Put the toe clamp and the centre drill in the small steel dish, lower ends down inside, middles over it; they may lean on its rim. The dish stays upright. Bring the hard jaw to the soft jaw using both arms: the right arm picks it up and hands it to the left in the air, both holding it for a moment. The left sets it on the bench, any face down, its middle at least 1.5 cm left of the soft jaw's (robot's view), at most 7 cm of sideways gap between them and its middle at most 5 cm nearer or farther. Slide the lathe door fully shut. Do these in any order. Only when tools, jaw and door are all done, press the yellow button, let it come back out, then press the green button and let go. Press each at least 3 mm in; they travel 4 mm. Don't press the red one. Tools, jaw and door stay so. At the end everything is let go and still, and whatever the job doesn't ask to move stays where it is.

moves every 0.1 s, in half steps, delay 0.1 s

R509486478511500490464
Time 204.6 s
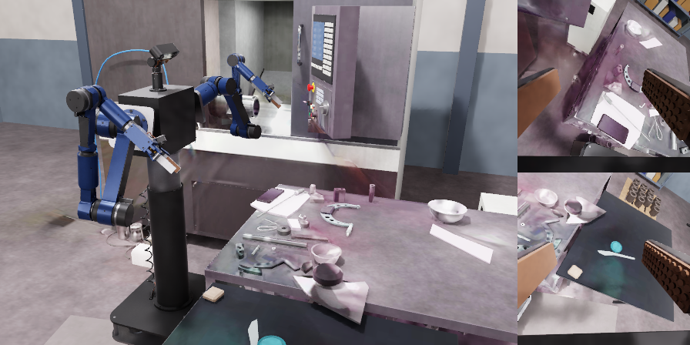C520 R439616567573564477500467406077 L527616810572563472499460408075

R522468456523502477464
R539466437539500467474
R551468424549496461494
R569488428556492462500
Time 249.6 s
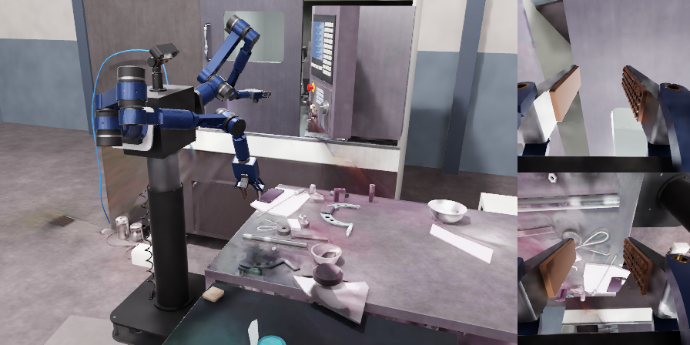C520 R492668644514591540406500534047 L514620922557513581419491558042

L609532437484518504500
L607534437482518504500
L606532435482518502500
L606536435482516504500
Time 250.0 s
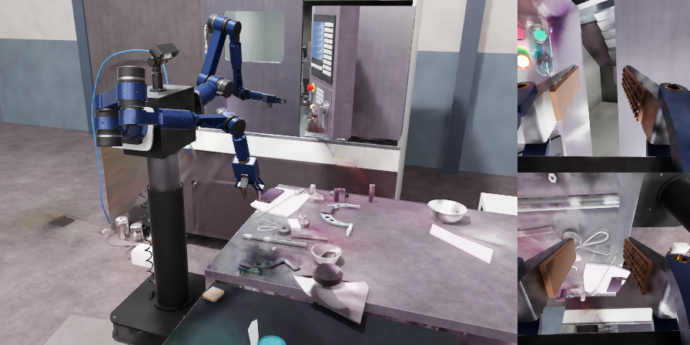C520 R492668644514591540406500534047 L536628908566525571428494569042

L599534438482516504500
L591532441482516502500
L566522459488510502500
L545516471492506501500
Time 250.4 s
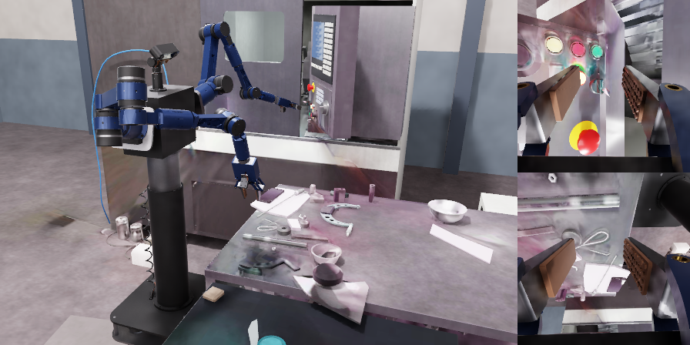C520 R492668644514591540406500534047 L556635896572536559437499578042

L522508485
L505502496
hold
hold
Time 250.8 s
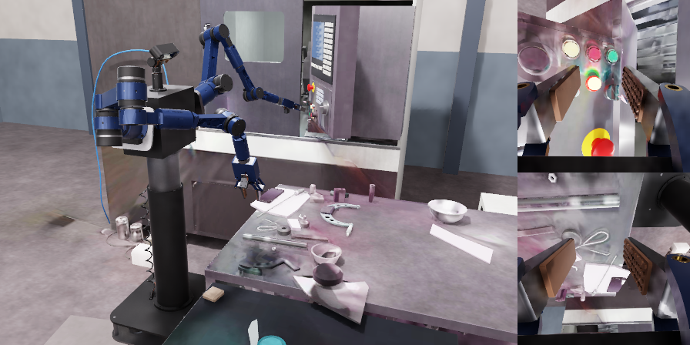C520 R492668644514591540406500534047 L560637894573538557438501579042

L513522501500500500460
L525544504500500500460
L535568502501500502471
L545580501501502502490
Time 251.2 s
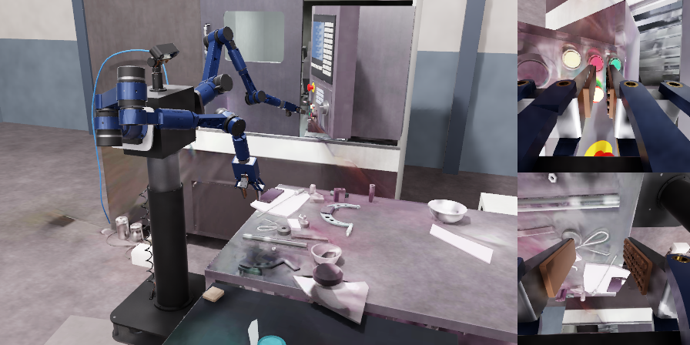C520 R492668644514591540406500534047 L564643895573537557438500579005

L543548490
L539508486
L530492489
L521494492
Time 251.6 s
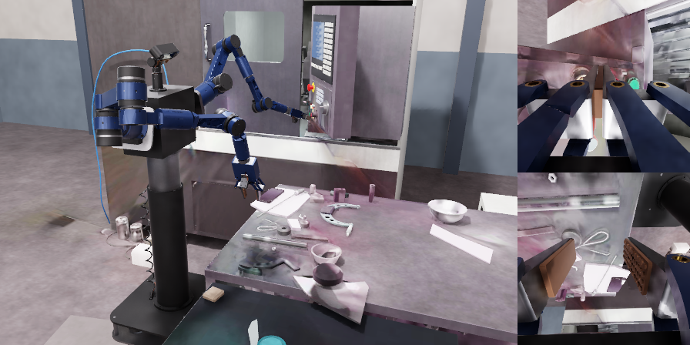C520 R492668644514591540406500534047 L573650893573538557439500579000

L509496497
hold
hold
hold
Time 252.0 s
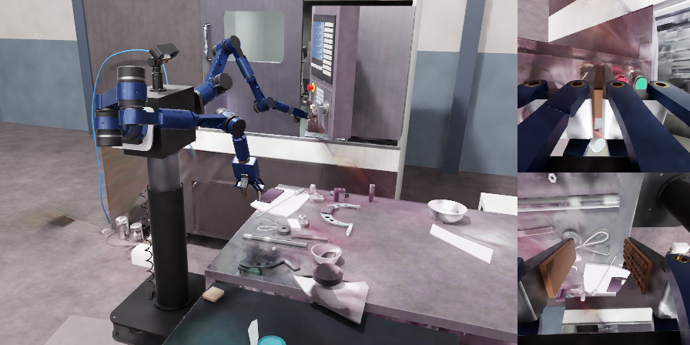C520 R492668644514591540406500534047 L574649893573538557439500579000

L504498499
L508496497
L508496497
L506498498
hold
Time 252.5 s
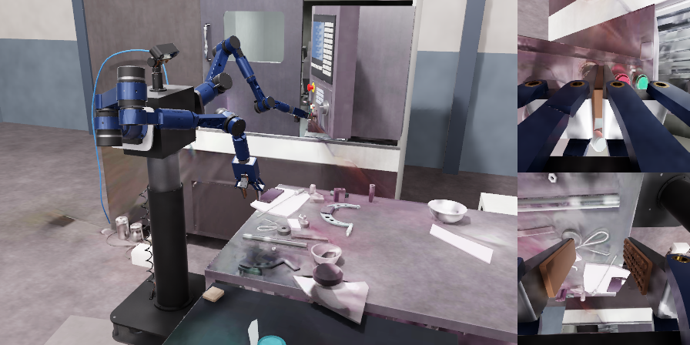C520 R492668644514591540406500534047 L575649893573538557438500579000

hold
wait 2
L481508507
L461518514
L455520546
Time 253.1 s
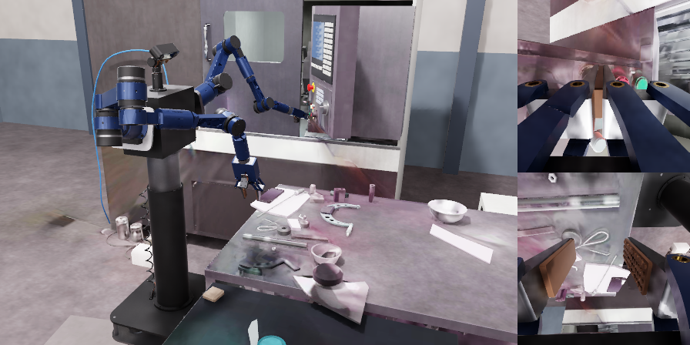C520 R492668644514591540406500534047 L573651893574538556439501579000

L456512578
L472502591
L487496592
L511490547
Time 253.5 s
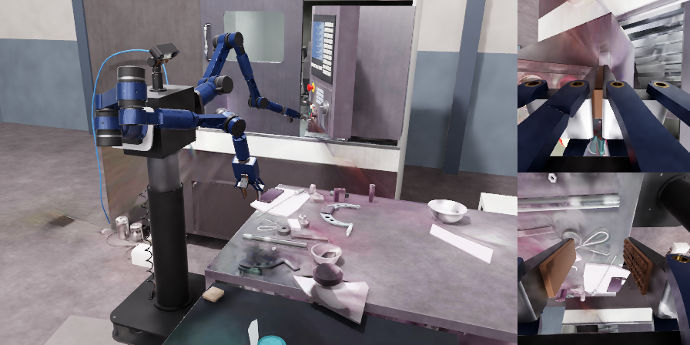C520 R492668644514591540406500534047 L566653908574538556439501579000

L529486504
L529488492
L519490493
L513494495
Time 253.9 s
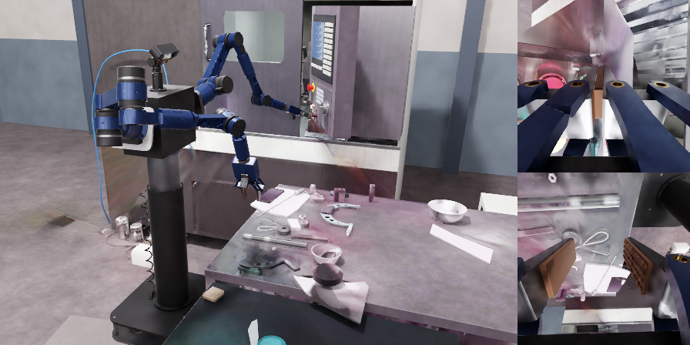C520 R492668644514591540406500534047 L571650911573538557439500579000

L509496497
L506496498
L506498498
L504498499
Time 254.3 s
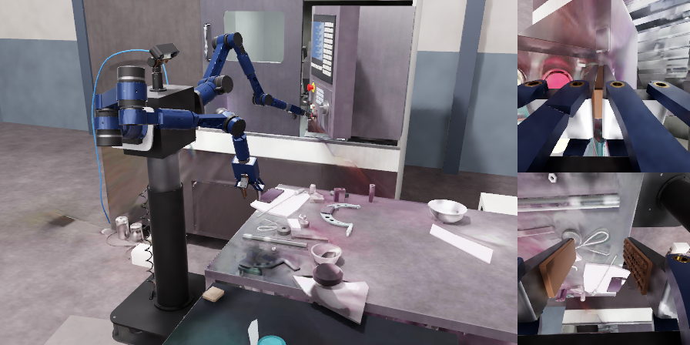C520 R492668644514591540406500534047 L572649911573538557439500579000

L504498499
hold
hold
hold
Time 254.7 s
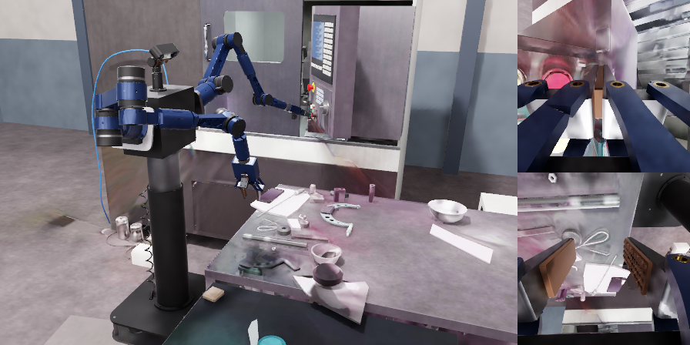C520 R492668644514591540406500534047 L572649911573538557438500579000

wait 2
L474508510500500500540
L445518518500500500540
L416504509501500502537
L401484496501500502518
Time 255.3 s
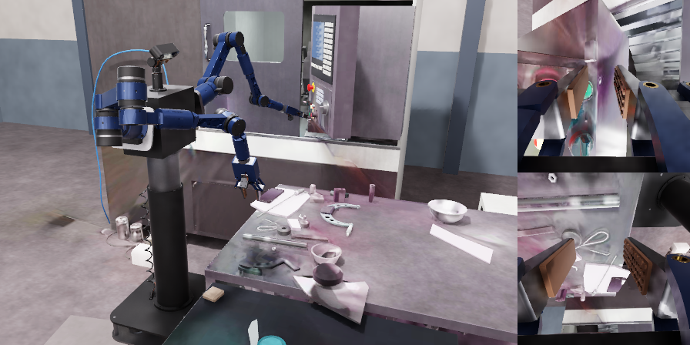C520 R492668644514591540406500534047 L565651912574538556439501579032

L422480497503500501506
L448484498
L475492501
L494498502
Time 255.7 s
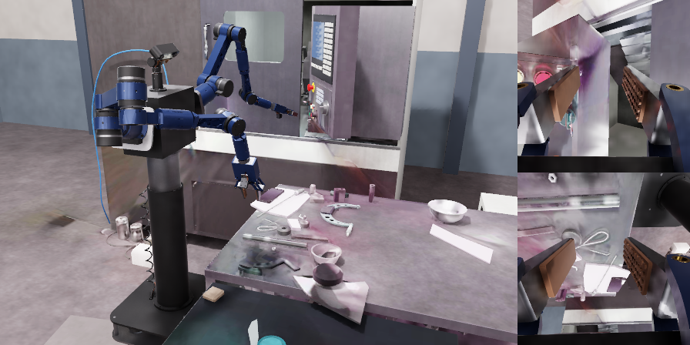C520 R492668644514591540406500534047 L550648911573538556439501579043

hold
hold
hold
hold
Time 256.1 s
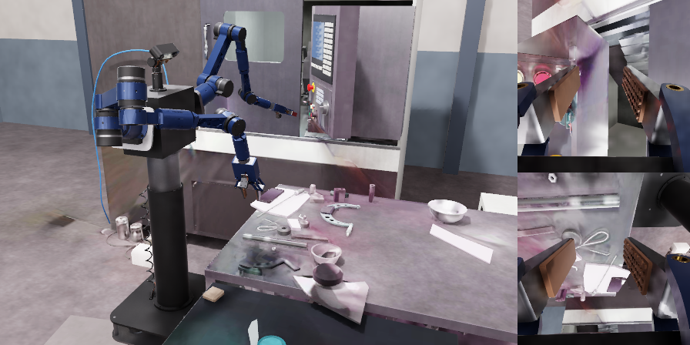C520 R492668644514591540406500534047 L550648911573538556439501579043

hold
hold
hold
hold
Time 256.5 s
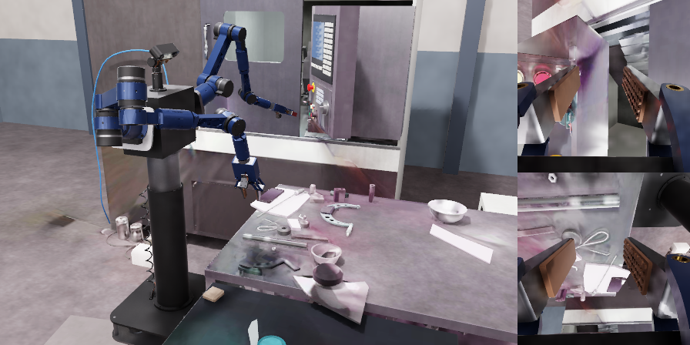C520 R492668644514591540406500534047 L550648911573538556439501579043

hold
hold
hold
hold
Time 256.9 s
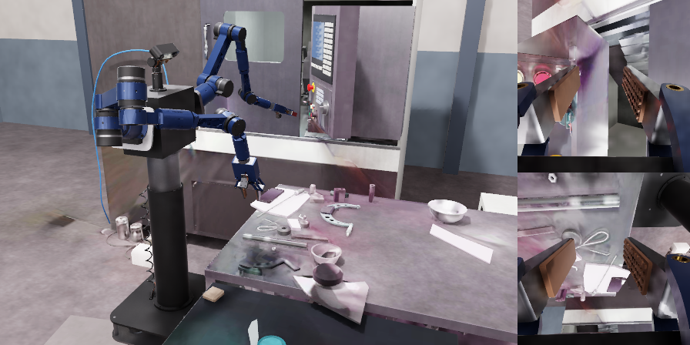C520 R492668644514591540406500534047 L550648911573538556439501579043

done
